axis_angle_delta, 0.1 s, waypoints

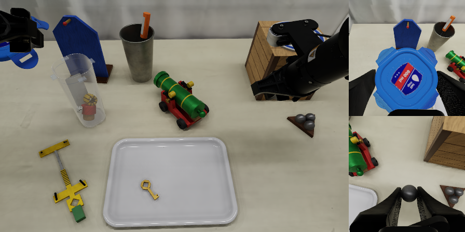R 365 -199 140, 45 12 -89, 26 -96 0, 23. L 341 263 270, 70 -2 -71, -2 -100 1, 88. Camera 20 10 484, 63 -1 -78, 1 -100 2

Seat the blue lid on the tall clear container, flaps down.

right position: 1.1 -9.2 -5.0; rotation: -0.09 0.54 -0.84 16.4; gripper: 1.7
left position: -2.6 -3.8 -5.5; rotation: 0.13 0.89 -0.44 16.0; gripper: 7.7
